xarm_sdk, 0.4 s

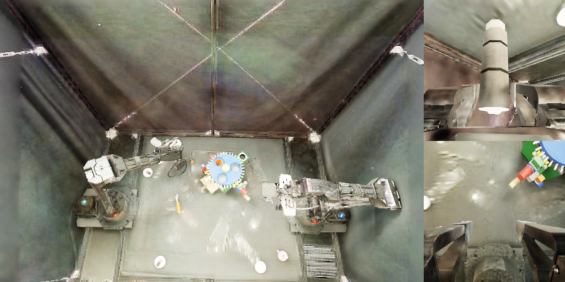R -1 -254 275, 0 29 -96, 100 0 0, 51. L 295 273 129, 46 53 -71, -75 66 1, 35. Camera -223 0 1250, 44 0 -90, 2 -100 1
right.set_servo_cartesian([-0.9, -254.3, 275.1, -180.0, -16.9, 89.8])
right.set_gripper_position(762)
left.set_servo_cartesian([294.5, 273.1, 128.9, 179.5, 44.5, -131.4])
left.set_gripper_position(517)

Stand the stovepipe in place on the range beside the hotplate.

right.set_servo_cartesian([-0.7, -254.3, 275.1, -180.0, -16.9, 89.9])
right.set_gripper_position(766)
left.set_servo_cartesian([298.7, 192.7, 205.9, 188.1, 36.2, -146.2])
left.set_gripper_position(0)
